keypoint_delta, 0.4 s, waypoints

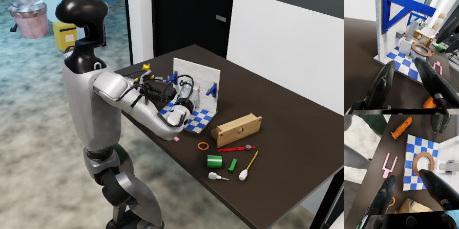R 30 691 925, -19 89 41, 29 -35 89, 51. L -40 722 1091, 94 23 -24, -16 -33 -93, 40. Camera 783, 0 60 80, 100 0 0

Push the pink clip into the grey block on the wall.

R524548446406442533458486503 L501500500499499496500502504
